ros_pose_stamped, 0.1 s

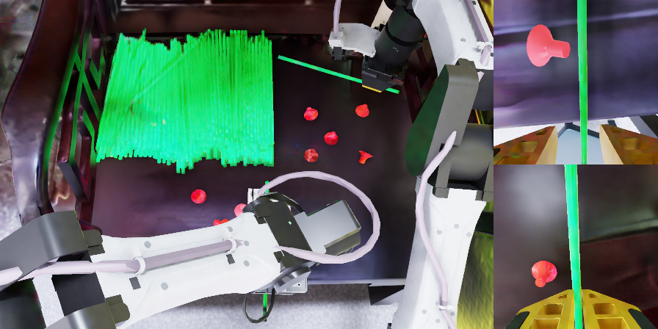R 486 -262 54, 3 7 -100, 95 -31 1, 4. L 154 -60 34, 13 -2 -99, -4 -100 2, 27. Camera 8 7 726, 42 -6 -91, -2 -100 6
right_pose: {position: {x: 0.4859, y: -0.2624, z: 0.0542}, orientation: {x: -0.810, y: -0.585, z: -0.031, w: 0.019}}
right_gripper: {position: 0.0041}
left_pose: {position: {x: 0.1544, y: -0.0603, z: 0.0339}, orientation: {x: 0.998, y: -0.020, z: 0.066, w: 0.010}}
left_gripper: {position: 0.0273}

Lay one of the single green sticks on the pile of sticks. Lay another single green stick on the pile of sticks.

right_gripper: {position: 0.0000}
left_pose: {position: {x: 0.1586, y: -0.0665, z: 0.0330}, orientation: {x: 0.997, y: -0.012, z: 0.081, w: -0.005}}
left_gripper: {position: 0.0296}
